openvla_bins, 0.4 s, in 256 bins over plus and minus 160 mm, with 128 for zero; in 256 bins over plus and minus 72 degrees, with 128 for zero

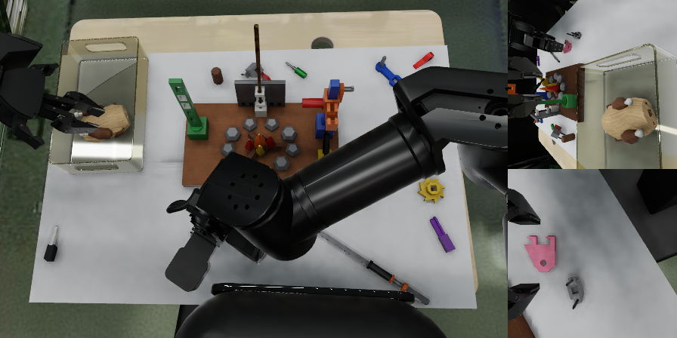R -28 100 787, 6 28 96, -85 -49 20, 72. L -263 -81 718, 75 22 62, 4 -95 29, 21. Camera 821, -6 -29 -96

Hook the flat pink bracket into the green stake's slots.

131 133 149 128 127 128 175 128 128 128 128 128 128 54
